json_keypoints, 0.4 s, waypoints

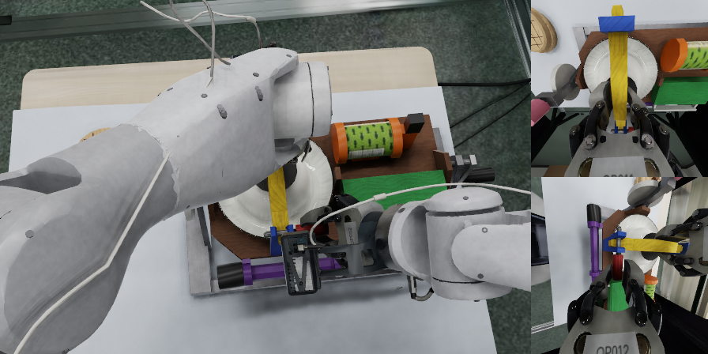R 366 -21 225, 33 54 -77, 90 7 43, 18. L 478 28 218, 19 0 -98, 4 -100 1, 24. Camera 129 62 1014, 37 -3 -93, -7 -100 0
{"right": {"points": [326.6, -86.2, 317.6, 349.3, -22.5, 216.6, 383.1, -20.0, 232.8]}, "left": {"points": [456.0, 27.6, 335.8, 479.3, 5.6, 218.1, 477.6, 49.5, 217.8]}}

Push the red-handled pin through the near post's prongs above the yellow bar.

{"right": {"points": [326.3, -79.6, 317.4, 357.0, -15.3, 220.4, 375.0, -14.0, 229.0]}, "left": {"points": [456.6, 27.1, 336.0, 478.8, 17.5, 218.0, 478.0, 37.5, 217.9]}}
